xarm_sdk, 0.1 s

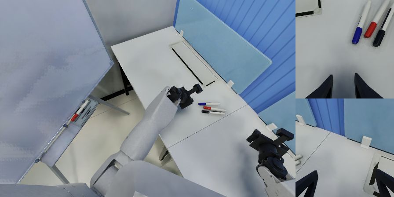R 496 -349 156, 84 -24 -49, -27 -96 1, 81. L 595 14 94, 50 -43 -75, -73 -68 -9, 30. Base. Head 22 60. Camera 132 80 817, 46 18 -87, 37 -93 0
right.set_servo_cartesian([496.2, -349.4, 156.1, 179.2, -60.6, -14.8])
right.set_gripper_position(766)
left.set_servo_cartesian([594.5, 14.4, 93.7, -173.1, -40.8, -51.3])
left.set_gripper_position(283)
base.move(0.0, 0.0, 0.0)
head.move(22.2, 60.1)

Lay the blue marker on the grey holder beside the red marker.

right.set_servo_cartesian([496.2, -349.5, 156.1, 179.0, -60.7, -14.7])
right.set_gripper_position(773)
left.set_servo_cartesian([609.5, -7.0, 87.2, -173.1, -40.8, -55.5])
left.set_gripper_position(291)
